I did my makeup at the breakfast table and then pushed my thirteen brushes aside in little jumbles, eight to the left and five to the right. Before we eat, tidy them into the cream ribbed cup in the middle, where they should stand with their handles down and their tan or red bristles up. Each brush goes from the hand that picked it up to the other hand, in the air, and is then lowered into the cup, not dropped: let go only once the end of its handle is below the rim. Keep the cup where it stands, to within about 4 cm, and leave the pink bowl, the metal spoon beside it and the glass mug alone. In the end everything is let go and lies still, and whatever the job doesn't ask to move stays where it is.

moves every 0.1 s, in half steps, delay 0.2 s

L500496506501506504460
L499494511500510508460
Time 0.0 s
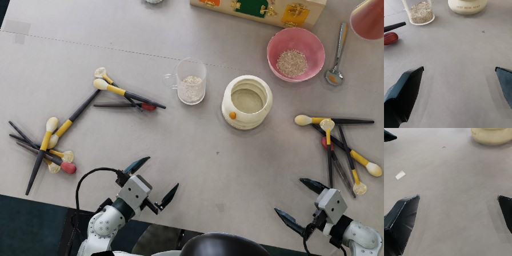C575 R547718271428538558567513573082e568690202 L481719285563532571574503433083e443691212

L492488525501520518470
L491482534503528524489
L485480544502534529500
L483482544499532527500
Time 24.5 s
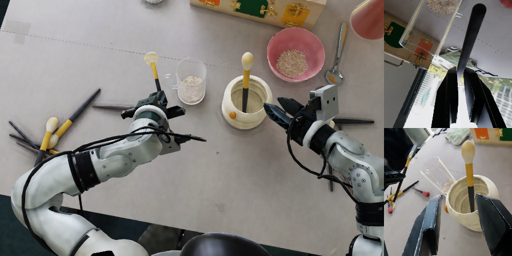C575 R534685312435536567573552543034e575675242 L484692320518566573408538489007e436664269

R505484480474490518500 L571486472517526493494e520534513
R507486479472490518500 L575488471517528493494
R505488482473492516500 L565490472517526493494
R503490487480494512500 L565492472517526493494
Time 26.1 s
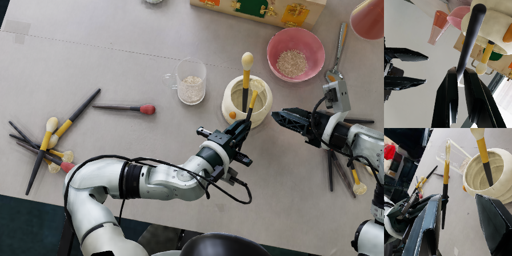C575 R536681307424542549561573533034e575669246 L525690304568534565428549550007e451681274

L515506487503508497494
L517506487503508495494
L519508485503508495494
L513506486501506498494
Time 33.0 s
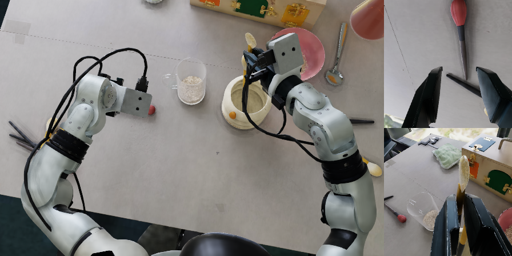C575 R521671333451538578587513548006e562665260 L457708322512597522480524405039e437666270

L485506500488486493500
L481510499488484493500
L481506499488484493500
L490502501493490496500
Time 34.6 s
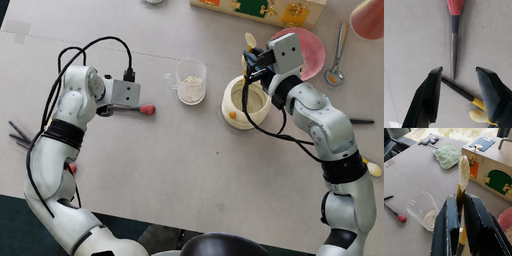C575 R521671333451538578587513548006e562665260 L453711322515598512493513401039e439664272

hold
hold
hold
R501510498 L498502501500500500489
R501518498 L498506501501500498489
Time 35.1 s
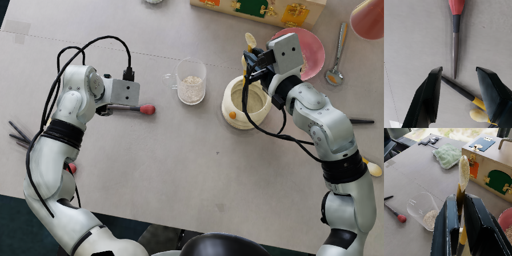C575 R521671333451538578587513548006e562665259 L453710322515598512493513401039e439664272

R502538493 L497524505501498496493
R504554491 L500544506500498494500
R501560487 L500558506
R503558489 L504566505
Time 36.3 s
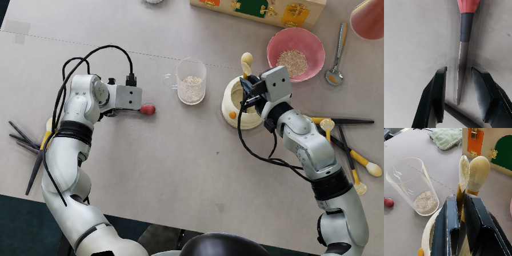C575 R522695329451538579587512548006e564678253 L453725325519597514497515401028e444671274

R501510496498500501512 L500512494498502501486
R499508496 L501510496498502501492
R499508496 L503508495496502501492
R501508496 L502506493496502501492
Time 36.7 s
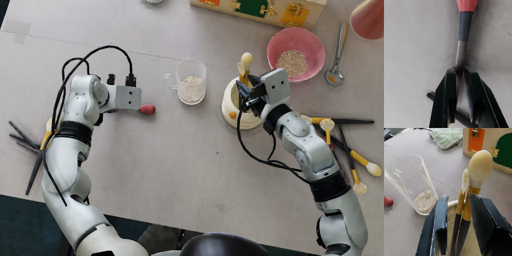C575 R522695329451537579587512548021e564679252 L453725325519597515496516401009e444671274

R499506498 L500488494
L500470494
L501472496
L504470499
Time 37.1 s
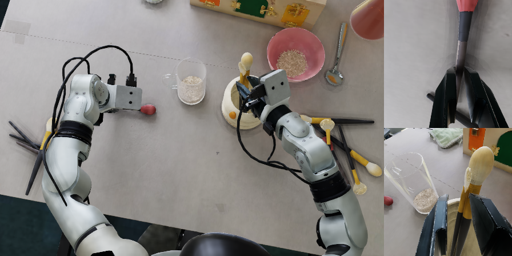C575 R522696328451538578587513548021e564680252 L453724324518598513495514401009e443671274

L506470500
L502466501
L504472501
L504476501
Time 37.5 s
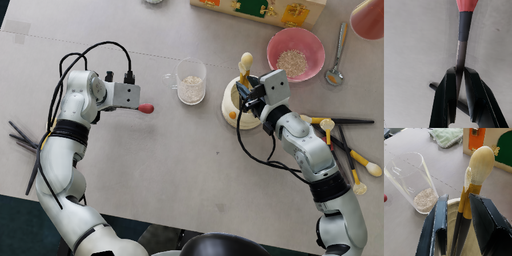C575 R522696328451538578587513548021e563680252 L453719324518598513495514401009e442668274

L504478501
L502482501
L502482501
L502482501
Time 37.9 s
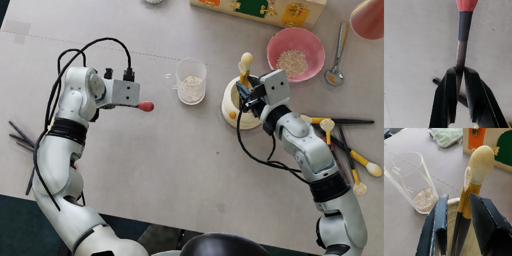C575 R522696328451538578587513548021e563680252 L453716324518598512495514401009e441667274

L502484501e496482499
L502490501e496484501
hold
L503504497
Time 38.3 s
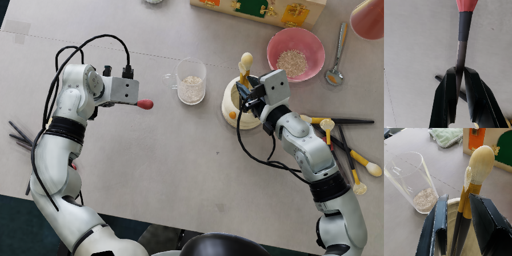C575 R522696328451538578587513548021e563680252 L453713324518597514495515401009e441665274

hold
hold
hold
hold
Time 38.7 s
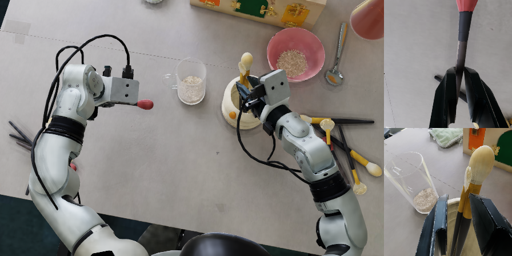C575 R522696328451538578587513548021e564680251 L453713324518598513495514401009e440664273

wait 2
R506492490 L495484491501498498492
R512486482 L491468482500496494492
R517474470 L510448475499496482492
R519466464501500504500 L530440473498496471492
R517464462 L539440475500496469492
R508472461501500512500 L555450481498498469492
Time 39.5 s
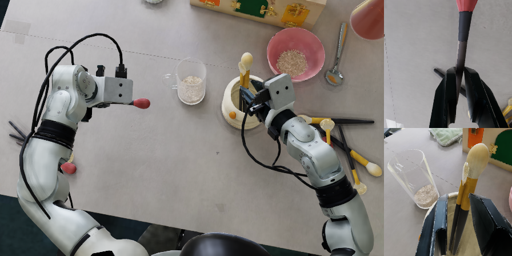C575 R525694324451539578587512548021e567680248 L453705321525596515499515401009e437661271

R501480458501502520500 L570460485495500468492
R498482455501502525500 L580462488493498469492
R499480473503502518500 L556476493496500478492
R494480472505500519513 L558482490495500481492
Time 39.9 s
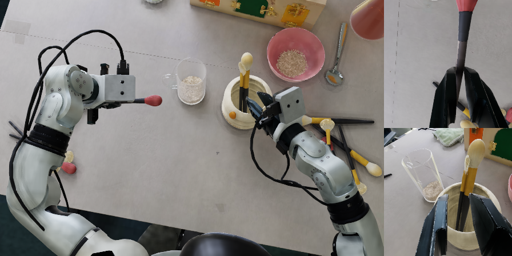C575 R526692316448535578586521547021e571682242 L464696318543589514504513401009e435658269

R492488463505500526513 L567484488494500479492e508496508
R489490451504500530508 L584482487493498473492e512498513
R491484467504500522500 L559490488493498481492
R490482472506500521500 L558498484491498484492
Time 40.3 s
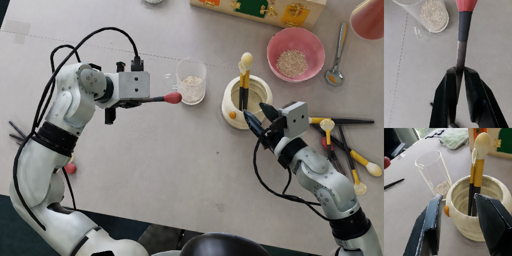C575 R525692310445528579583531547034e572686236 L474693317553584512505511401009e437658270

R491488469505500526500 L569496481491500484492
R489492460504500530500 L585494477490500480492
R488486472504498524500 L558494484494498485492
R488486478504500524500 L556496478492498486492
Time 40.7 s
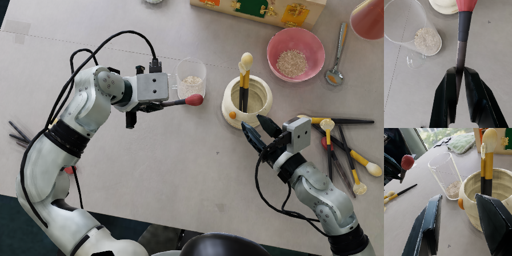C575 R524691304442519579578541547034e571689229 L485693314561579508507505400009e439659272

R490488478503502526500 L565498474489498484492
R489492476502502529500 L575502465487498483492
R493490481502502522500 L555502474490498488492
R494492487501502520500 L543504476492496492492
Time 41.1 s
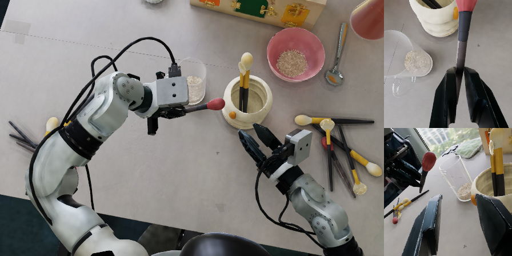C575 R522689300441508580571552547034e569693223 L498693309568574504509498400009e442662275

R495496489501502520500 L539506475492498492492
R495496489501504520500 L538506473492498492492
R495498491500504516500 L532504479494498493492
R496500493499502513500 L526502482495498495492
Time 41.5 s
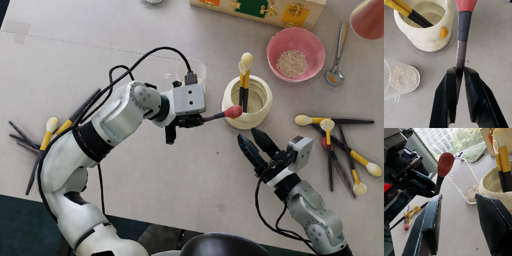C575 R521688299442502581566559546034e567695221 L503694306570571502510493401009e444664276

R493498491501500510500 L522502483496500495492
R495502491498500509500 L519502486496500495492
R496504493498500507500 L516502489
R493502491499502513500 L516500489496500495492
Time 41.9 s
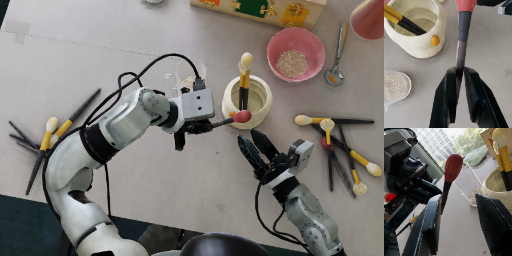C575 R522688298444498583563563545034e565696219 L507695303571570502511491401009e445666277

R493502491499504519500 L516502489
R493504491500506521500 L515502487495500497492
R496504493499504513500 L512502490
R494504493498502507500 L507500494
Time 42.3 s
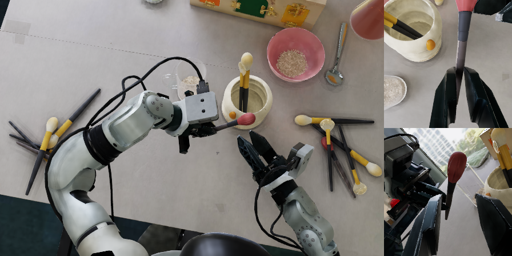C575 R521688298446493584559568543034e563698217 L509695302572569501512489401009e446667277

R495504495 L506498498
R495504495 L506498498
R494504493 L506498498
R494504493 L506498498
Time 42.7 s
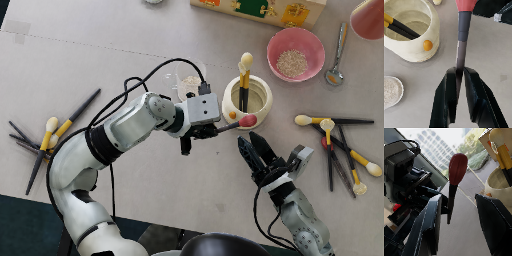C575 R521688298448492585558570543034e562698216 L509695301572570501512488401009e446668277

R495502495
hold
hold
hold
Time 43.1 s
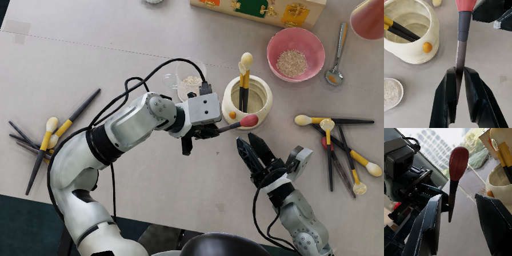C575 R521688297447492585557570542034e561699216 L510695301572569500512488401009e446668277

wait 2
R498500501
R497498503502502501500
R489496513503504503500
R482494524503504503500
R479498529
R481500528
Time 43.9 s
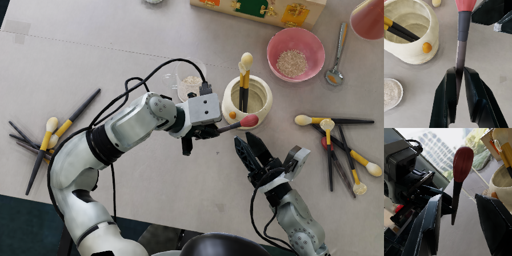C575 R519687299449489585556571542034e560699218 L510695301573569500512488401009e447668277

R487502522
R491502519
R495502512
R496500507
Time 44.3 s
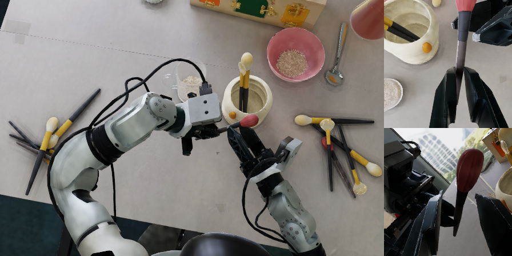C575 R516687303449489586556571542034e557700222 L510695301573569500512488401009e447668277

R497500503502500499466
R497500503502500499466
R499498502502500499480
R499498502499500498491
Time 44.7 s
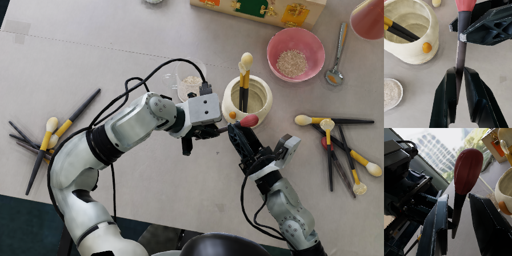C575 R516687304450490586557571542010e557700223 L510695301573569500512488401009e447668277

R498498501500500500491
R498498501500500500491
L499500498500500500531
L499500498500500500531
